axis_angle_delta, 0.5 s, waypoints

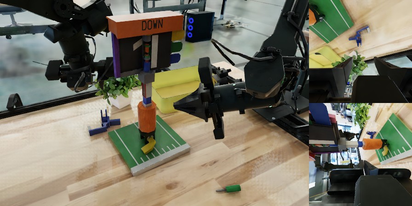R -38 -68 166, 61 73 -32, -17 -27 -95, 0. L 183 77 141, 31 -19 -93, 43 90 -5, 50. Camera -391 168 452, 75 -37 -55, -45 -89 0

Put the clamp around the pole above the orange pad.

right position: 0.0 0.0 0.0; rotation: 0.89 0.40 -0.23 0.2
left position: -0.5 -2.1 -5.6; rotation: 0.35 0.04 0.94 9.5; gripper: 4.8
